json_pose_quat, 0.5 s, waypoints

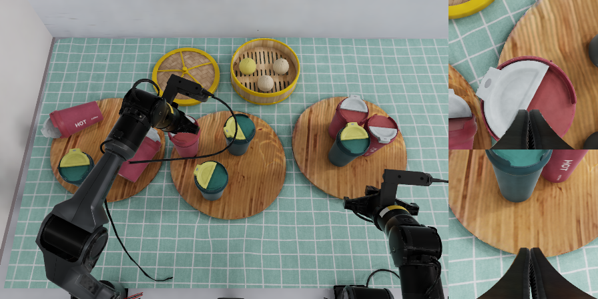R 229 -314 216, 64 -9 -76, -9 -100 4, 0. L 401 132 210, 35 -14 -93, -39 -92 0, 0. Camera 6 1 969, 39 2 -92, 2 -100 -1
{"right": {"position": [0.229, -0.314, 0.216], "rotation": [0.033, 0.937, -0.036, 0.345], "gripper": 0.000}, "left": {"position": [0.401, 0.132, 0.210], "rotation": [0.036, 0.962, -0.196, 0.188], "gripper": 0.000}}

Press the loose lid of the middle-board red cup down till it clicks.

{"right": {"position": [0.229, -0.316, 0.223], "rotation": [0.037, 0.932, -0.035, 0.358]}}
